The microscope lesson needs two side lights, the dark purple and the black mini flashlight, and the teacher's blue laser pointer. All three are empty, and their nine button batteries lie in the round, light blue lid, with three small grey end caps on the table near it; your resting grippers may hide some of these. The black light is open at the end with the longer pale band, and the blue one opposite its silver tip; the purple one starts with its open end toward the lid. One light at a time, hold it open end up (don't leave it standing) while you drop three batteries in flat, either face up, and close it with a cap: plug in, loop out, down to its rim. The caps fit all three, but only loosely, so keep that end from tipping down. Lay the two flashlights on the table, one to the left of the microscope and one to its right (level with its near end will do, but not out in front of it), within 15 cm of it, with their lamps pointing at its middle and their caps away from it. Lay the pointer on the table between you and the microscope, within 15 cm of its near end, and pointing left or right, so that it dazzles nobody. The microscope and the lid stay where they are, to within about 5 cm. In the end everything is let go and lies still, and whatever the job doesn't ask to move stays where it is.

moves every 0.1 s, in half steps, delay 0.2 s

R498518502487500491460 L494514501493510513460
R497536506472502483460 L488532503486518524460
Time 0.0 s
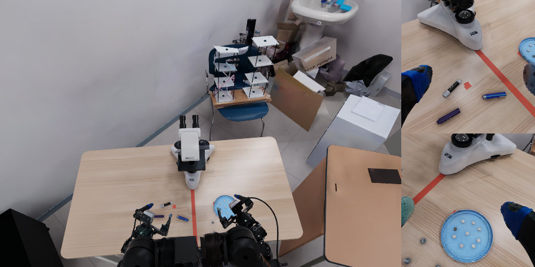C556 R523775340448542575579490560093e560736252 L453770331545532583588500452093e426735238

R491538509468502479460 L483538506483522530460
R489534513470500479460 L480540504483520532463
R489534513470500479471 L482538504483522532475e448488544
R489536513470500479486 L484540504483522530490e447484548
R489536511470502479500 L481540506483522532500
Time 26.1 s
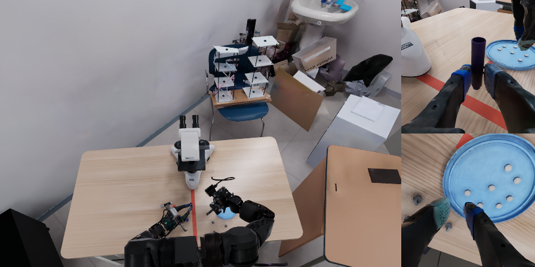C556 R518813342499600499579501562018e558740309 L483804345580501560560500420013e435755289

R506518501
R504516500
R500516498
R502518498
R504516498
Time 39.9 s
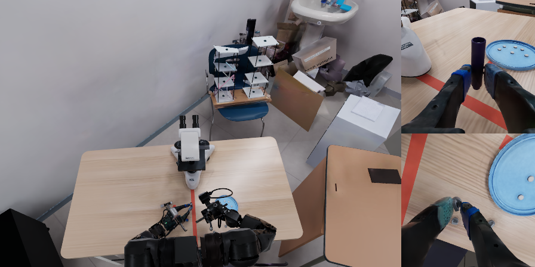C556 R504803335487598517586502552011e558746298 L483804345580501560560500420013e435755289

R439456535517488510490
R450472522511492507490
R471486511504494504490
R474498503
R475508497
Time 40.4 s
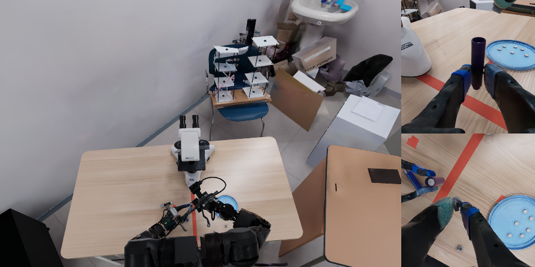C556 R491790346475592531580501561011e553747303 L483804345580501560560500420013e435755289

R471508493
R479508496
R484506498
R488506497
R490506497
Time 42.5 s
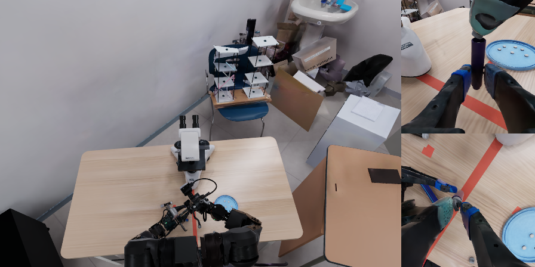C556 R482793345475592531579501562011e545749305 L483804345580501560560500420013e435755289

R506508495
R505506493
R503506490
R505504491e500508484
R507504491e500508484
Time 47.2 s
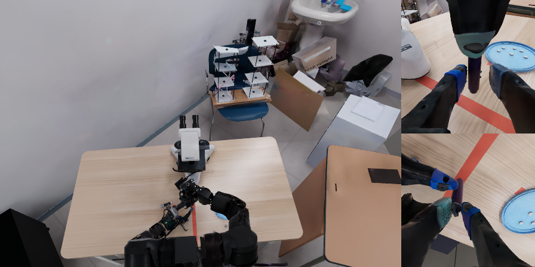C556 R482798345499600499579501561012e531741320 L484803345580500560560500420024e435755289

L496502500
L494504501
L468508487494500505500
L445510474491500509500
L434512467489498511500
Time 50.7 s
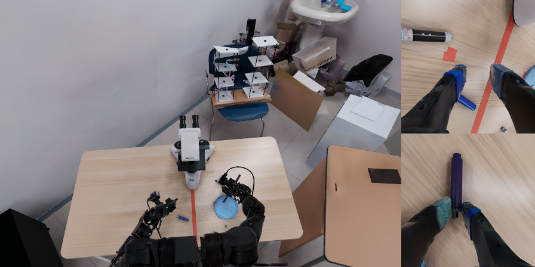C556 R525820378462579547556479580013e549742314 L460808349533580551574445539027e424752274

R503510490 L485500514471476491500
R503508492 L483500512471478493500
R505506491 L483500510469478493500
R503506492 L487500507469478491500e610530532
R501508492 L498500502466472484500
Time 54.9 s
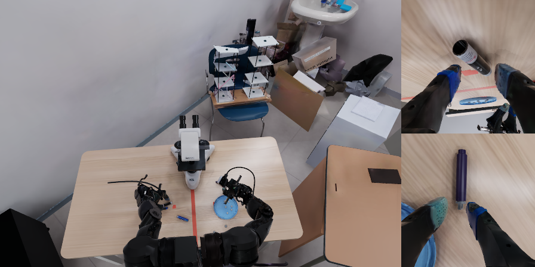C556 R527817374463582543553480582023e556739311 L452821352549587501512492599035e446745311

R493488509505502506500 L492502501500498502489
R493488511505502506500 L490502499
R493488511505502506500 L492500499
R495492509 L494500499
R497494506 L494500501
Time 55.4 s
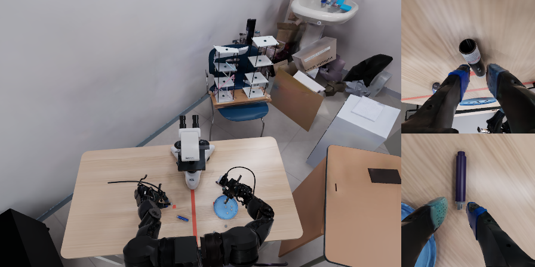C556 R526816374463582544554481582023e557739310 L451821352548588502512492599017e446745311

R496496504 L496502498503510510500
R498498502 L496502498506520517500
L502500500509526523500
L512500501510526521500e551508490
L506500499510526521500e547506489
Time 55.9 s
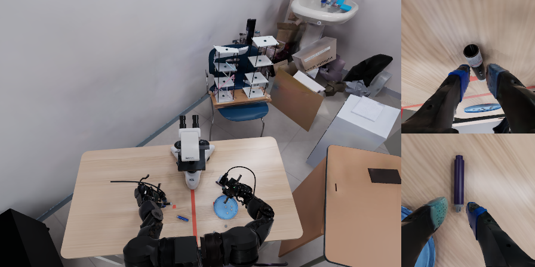C556 R526815374462581545554480582023e557739310 L449821352540591501519490598017e449746310

L508498501510522517500
L504500500508524521500
L506500499508526521500
L506500499508526521500
L502502498509526523500
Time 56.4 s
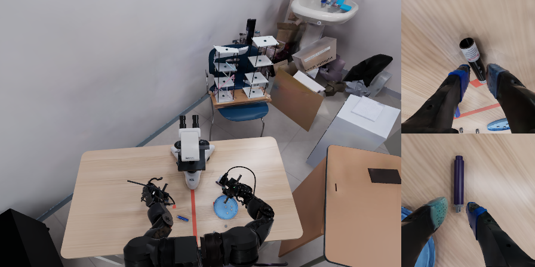C556 R526815374462581545555480581023e557739310 L449821352523597501542489590017e457749306

L504502498509526523500
L504502498509526523500
L506502497505516513482
L508500499502506504482
L506498501502500500489
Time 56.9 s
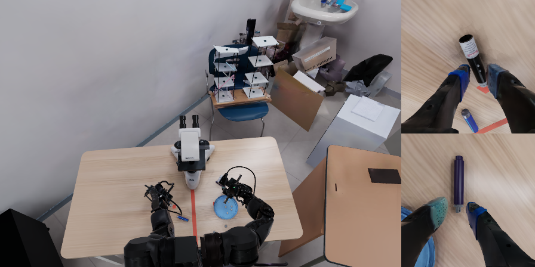C556 R526815374462581545555480581023e557739310 L449821352506600505561492579014e458753300

L506498501502500500489
L506500499500500500489
L506500499
L504500502
hold
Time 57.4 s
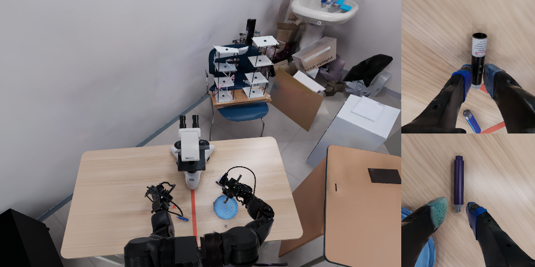C556 R526815374462581545555480581023e557739310 L449821352505600506562492578012e459754298

hold
hold
R523516491500502500477 L502492500506508503490
R547534485500506500477 L500484500513516507490
R546534481496506496489 L500488500511514505490
R521532488495502494500 L502484500515518508490
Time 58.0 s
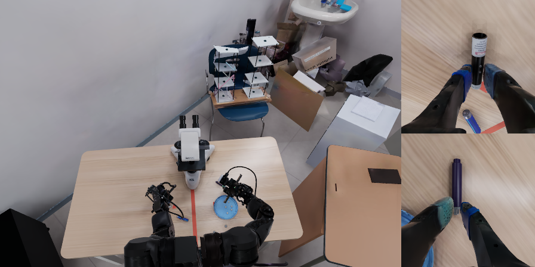C556 R527816375461579547556480580005e556740311 L450820352503600509565491576012e459754297

R488526499 L504474502521526512490
R484520502 L510474497526530515490
R491506507 L514478497526530515490e479516440
R494502505 L519484494524530514490e472514443
L509488493524530518490
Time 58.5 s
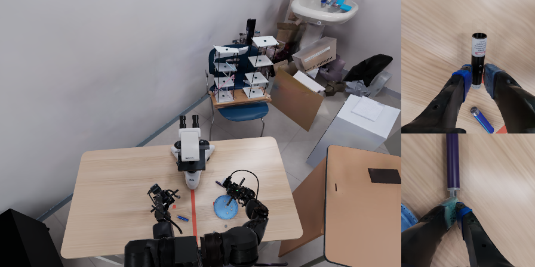C556 R531822374463580547558480579000e552742311 L452815352498597525579486560012e459757286

R500502496 L513488493524530518490
R502502498 L521488492524532516490
L521488492526532517490e463502456
L519490492526530517490e453500459
L519490490524530518490
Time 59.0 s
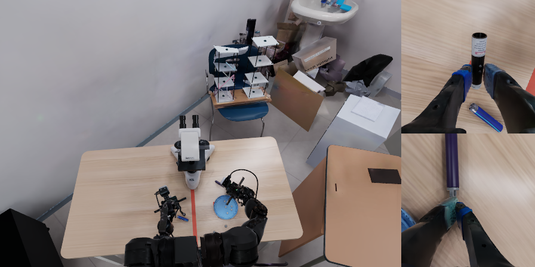C556 R530822375463580547558480579000e551742312 L458812352496588547593486535012e456759274

L525490491524530516490
L525490491524532516490
L525490489522532516490e461494478
L521492492523530510490e456492481
L519492494526530503490
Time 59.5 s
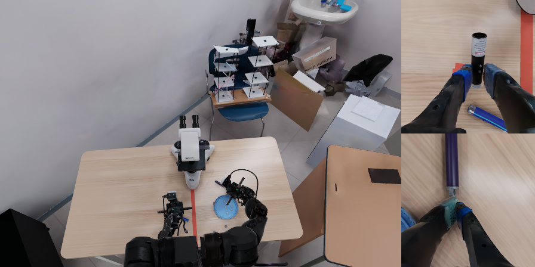C556 R530822374463580547557480579000e551742312 L464810350499576566600494508011e449759266

L519494492524532495490
L519500488521532492490
L515500488523530491490
L515502488523530489490
L515502488521530490490
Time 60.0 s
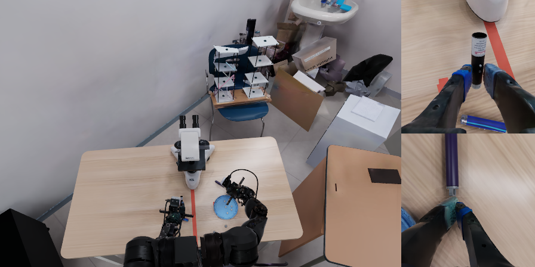C556 R530822374464581547557480579000e551742312 L470806350520557580598493481011e441757262

L513502491521530492490
L515498492523532491490
L515498494523532491490
L513500495523530491490
L513500495523530491490
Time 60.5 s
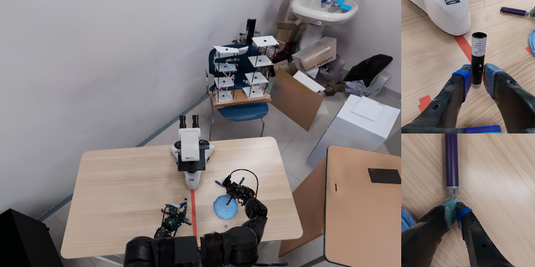C556 R530822374464581547557480579000e551742312 L476805347546536581588490454011e436756264

L513500495523530491490
L511502495521528492490
L506504497513518495490
L506502499512516497490
L514496497515520492490
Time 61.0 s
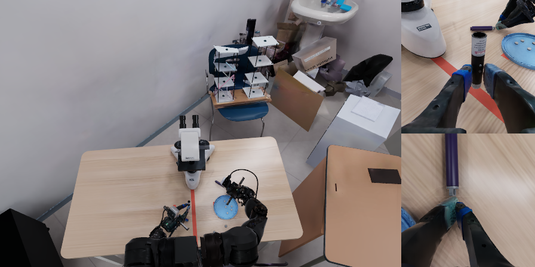C556 R530822374464581547557480579000e551742312 L480804346567515573574494433011e434756273

L512498499513520493490
L510502499511518495490
L510500499512516497490
L504502502506510499490
L498502502
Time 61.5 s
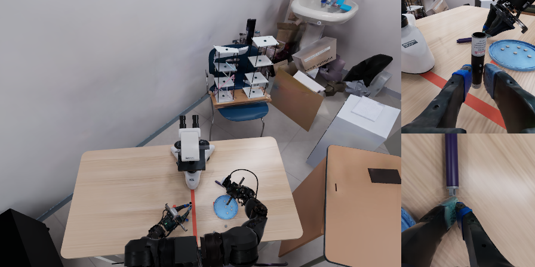C556 R530822374464581547557480579000e551742312 L483803345578502563563499422011e437757282

hold
hold
hold
R503478492498500500519
R508454483498502498519
R503458470487510495514
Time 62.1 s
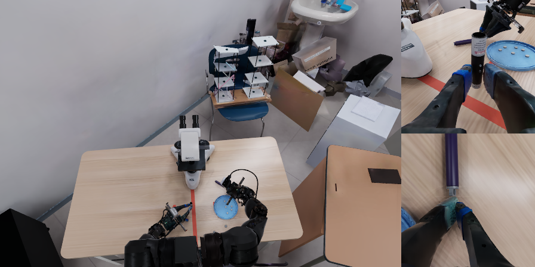C556 R530821374464581546557480580002e552741312 L483803345580501561561501420011e438757285

R494478460475516489500
R477488454471516489500
R477488452471516489500
R486490449470518485500
R491490451470518485500
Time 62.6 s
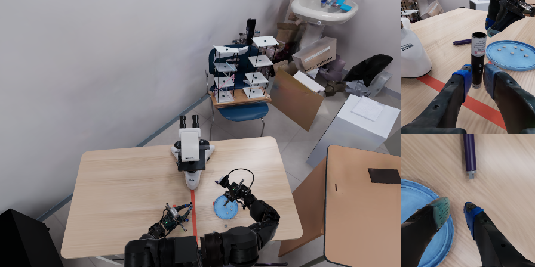C556 R529816366476591534564489576018e561738307 L483803345580501560560500420011e438757285

R485490451470518485500
R487490453470518485500
R483492474483510494500
R486494479483512494500
R493498475477516488500
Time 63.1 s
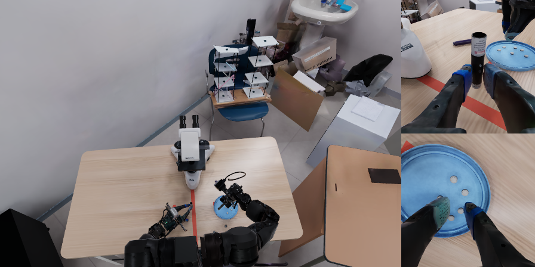C556 R529815353494599511574497568018e560738308 L483803345580501560560500420011e438757285

R488498481483512494500
R495508492494506497500
R501516494
R501518494
R500516496
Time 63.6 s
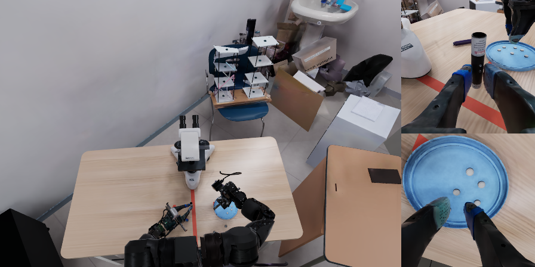C556 R527815350500600499579501562018e557740310 L483803345580501560560500420011e438757285

R499516494
R499518492
R499516492e493512491
R499510492
R499504494
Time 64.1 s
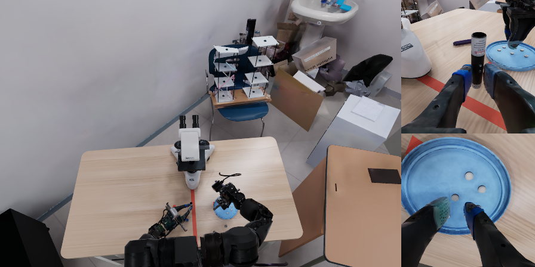C556 R527818349501600500579500561018e556741310 L483803345580501560560500420011e438757285

hold
hold
R502508498
R502514498
R500514498
R498512498
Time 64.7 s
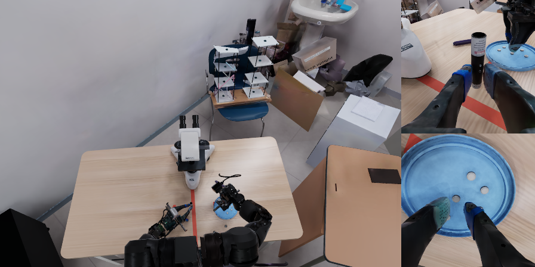C556 R527820349501600499579500561018e555742309 L483803345580501560560500420011e438757285

R498512498
R500510498500500502493
R500508496500500500493
R502504496500502500490
R500502498500500500494
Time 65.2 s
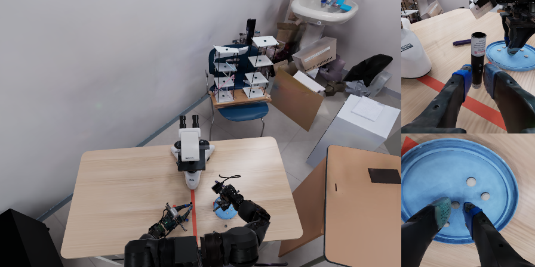C556 R526822349500600499579500561014e553743309 L483803345580501560560500420011e438757285

hold
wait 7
R488462497
R474422497
R442408500
R420414507
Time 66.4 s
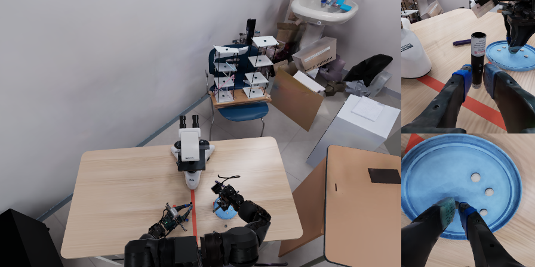C556 R525819347501600498579500561007e554742309 L483803345580501560560500420011e438757285

R408420506
R404420504
R408422506
R408424504
R414444501e453474549
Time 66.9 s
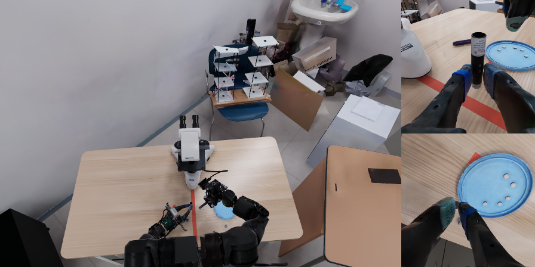C556 R508800346501600498580500561007e551741313 L483803345580501560560500420011e438757285

R428464500e458474543
R446478500
R458484503
R476488503
R484496502
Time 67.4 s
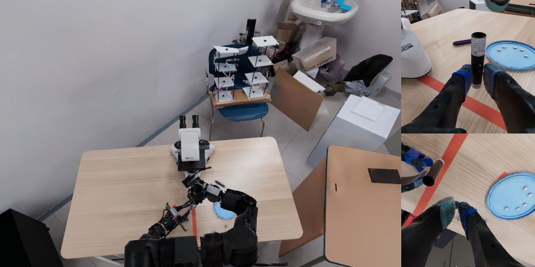C556 R490791345500600499579501562007e541738322 L483803345580501560560500420011e438757285

R482502500e485490512
R478502498e483490512
R482500504
R484498504
R490496503
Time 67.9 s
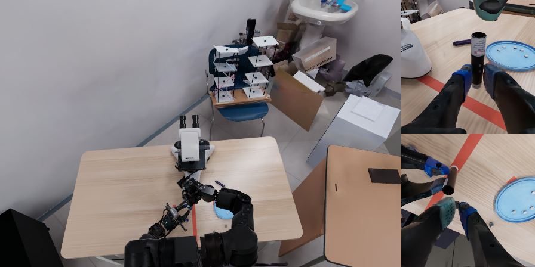C556 R485792344500600499579500562007e536737323 L483803345580501560560500420011e438757285

R490500503
R490504503
R486506502
R490500503
hold
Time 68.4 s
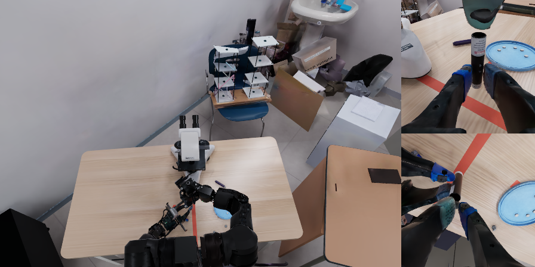C556 R483793345500600499579500562007e534737324 L483803345580501560560500420011e438757285

hold
R500496502
R500496502
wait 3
R500498502
R500498504
R500498504
R500498504
hold
hold
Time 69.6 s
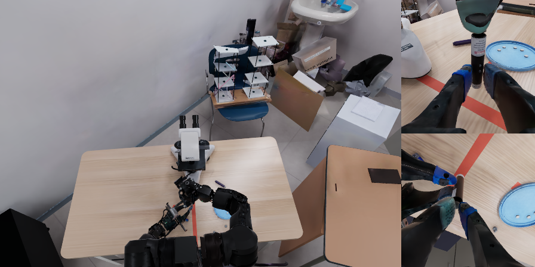C556 R482793345500600500579500561008e533737324 L483803345580501560560500420011e438757285

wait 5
R500500500498502500507
R500500500498502500507
R500500498500500500505
hold
hold
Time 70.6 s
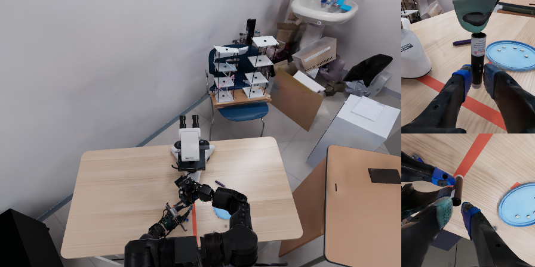C556 R482793346500600499580500561013e533737324 L483803345580501560560500420011e438757285

hold
R529500505500500500505
R559502510500500500505
R570504515
R564518513
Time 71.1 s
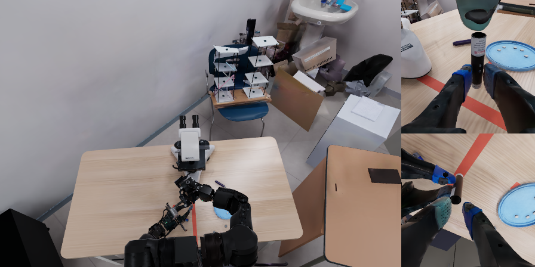C556 R484793346500600499579501562016e535737324 L483803345580501560560500420011e438757285

R556530514
R553534510
R562536513
R564538515
R562538515
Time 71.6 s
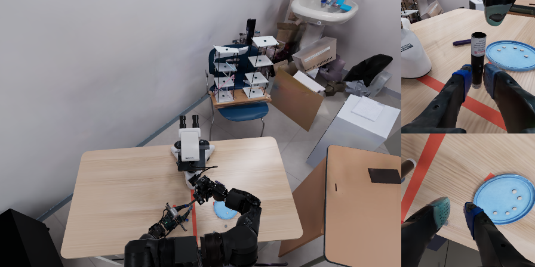C556 R499797350500600500578500562018e546737321 L483803345580501560560500420011e438757285

R564538513
R564538513
R564538513
R558538512
R547536511
